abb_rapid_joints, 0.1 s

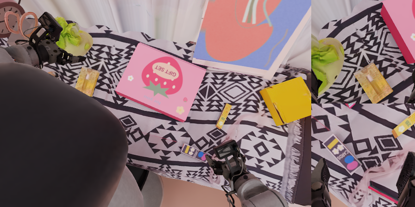R joints -111 -53 115 -119 -37 -53 60, 310 -287 167, 40 57 -72, 82 -58 -1, 94. L joints 109 -80 -122 -133 50 -30 -60, 356 335 251, 78 -24 -57, -29 -96 2, 121. Camera 182 -94 1009, 18 10 -98, 52 -86 1
T_ROB_R: MoveAbsJ [-110.9,-53.3,114.5,-119.2,-37.0,-53.3,59.7], vmax, fine, tool0;
T_ROB_R: g_MoveTo 93.6;
T_ROB_L: MoveAbsJ [108.8,-80.1,-121.8,-133.2,50.4,-30.3,-60.3], vmax, fine, tool0;
T_ROB_L: g_MoveTo 120.6;

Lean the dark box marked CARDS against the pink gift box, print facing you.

T_ROB_R: MoveAbsJ [-110.4,-45.1,107.9,-116.7,-41.2,-55.9,52.3], vmax, fine, tool0;
T_ROB_R: g_MoveTo 77.9;
